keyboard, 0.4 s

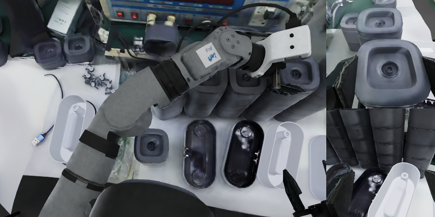R 289 530 10, -23 28 93, 97 6 22, 80. L 257 449 190, 93 36 -8, -9 0 -100, 71. Camera 708, 0 97 25, 100 0 0

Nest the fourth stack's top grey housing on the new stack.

L> a1 r22 k1 j1 x10
